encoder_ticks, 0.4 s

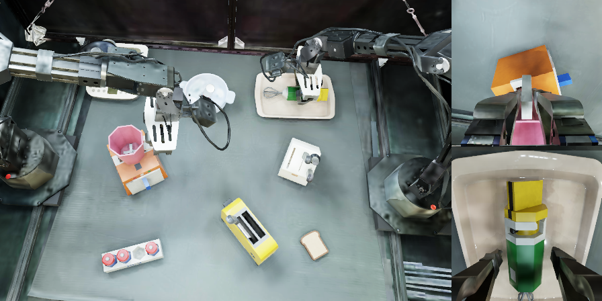R joints -48 16 22 5 48 -54, 275 -205 26, 0 8 -100, -100 -5 -1, 53. L joints 8 7 11 -2 84 -6, 42 151 144, -5 21 -98, -97 -24 0, 12. Camera -305 -25 877, 41 1 -91, 7 -100 2
1499,2226,2302,2106,2597,1436,53,2138,2125,2175,2030,3008,1981,12

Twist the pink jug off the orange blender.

1499,2226,2302,2106,2597,1436,54,2201,2093,2195,2000,2996,1844,0
